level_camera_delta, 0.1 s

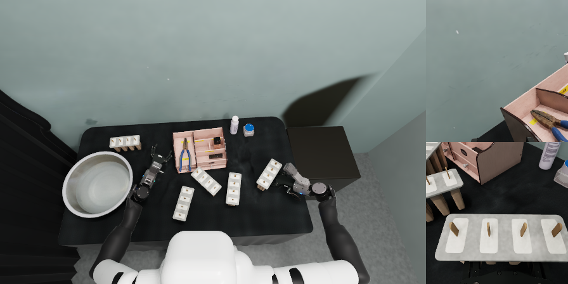R 300 1145 404, -69 55 48, 58 1 81, 62. L -261 1081 535, 29 8 95, 88 38 -30, 72. Camera 1227, 0 88 47, 100 0 0

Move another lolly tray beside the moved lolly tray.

R487497489501490499458
